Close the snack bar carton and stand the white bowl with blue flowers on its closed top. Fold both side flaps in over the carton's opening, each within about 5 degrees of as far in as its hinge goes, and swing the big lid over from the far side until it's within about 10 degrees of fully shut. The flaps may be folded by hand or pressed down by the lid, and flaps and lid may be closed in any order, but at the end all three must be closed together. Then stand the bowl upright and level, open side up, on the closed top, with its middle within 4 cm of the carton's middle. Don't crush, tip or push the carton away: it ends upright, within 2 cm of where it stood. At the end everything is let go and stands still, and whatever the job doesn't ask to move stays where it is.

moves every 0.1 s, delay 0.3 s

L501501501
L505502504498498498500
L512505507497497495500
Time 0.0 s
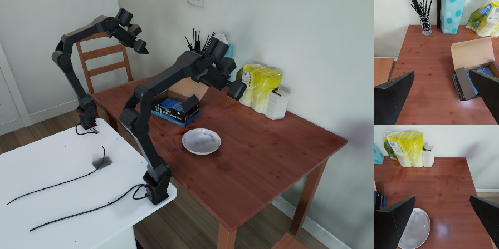C535 R546626475559564549564500423086 L447626596555567550566501425086

L518507512495495492500
L523510515494494490500
L526513518492493488500
L529516520491493486500
L531518522490492484500
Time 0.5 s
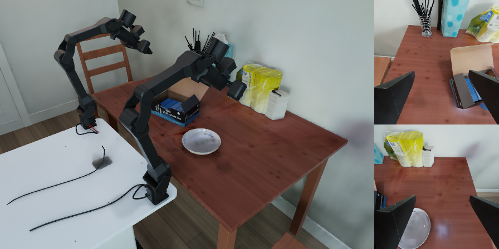C535 R546626475559564549564500423086 L453629600558564550570491429086

L533521523488492483500
L533524523487492482500
L532526522486491482500
L531527521485492481500
L529529520485492481500
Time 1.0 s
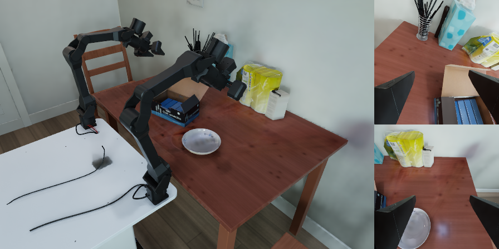C535 R546626475559564549564500423086 L468640611567556549573460445086

L526532519484493481500
L523531516484494481500
L520531513483495481500
L516531510483495481500
L513530508484496483500
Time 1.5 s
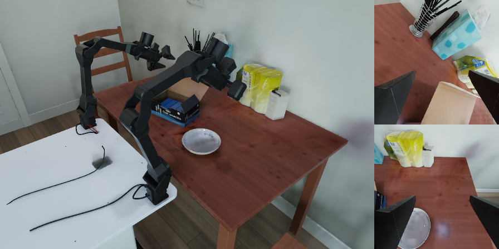C535 R546626475559564549564500423086 L482655621576545547561427470086

L510529506484496484500
L508526504485497485500
L506525501486498486500
L504522499487499488500
L501520499488500489500
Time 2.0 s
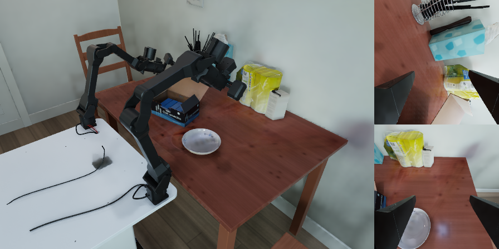C535 R546626475559564549564500423086 L488671625583533544538407498086

L500516498490500491500
L500513498492500493500
L500509498494500495500
L500506499497500497500
L500503499
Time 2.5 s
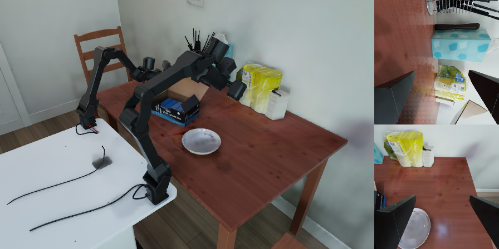C535 R546626475559564549564500423086 L489680624588526541521404517086

hold
hold
hold
hold
hold
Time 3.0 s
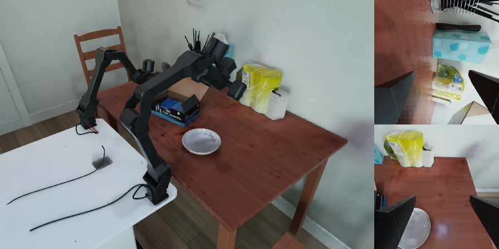C535 R546626475559564549564500423086 L489681623588524540518404519086

hold
L505499497500501500460
L510499493500502500460
L513498491500503500460
L513499492500503500460
L513499493500503500471
L513498493500503500483
L513498492500503500500
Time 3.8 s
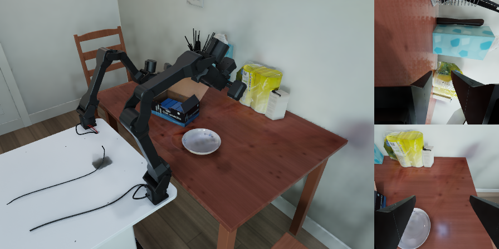C535 R546626475559564549564500423086 L493681620590525537519404519017

L508499495
L502488493
L497477490501501500500
L492470484499501502500
L486468480496501504500
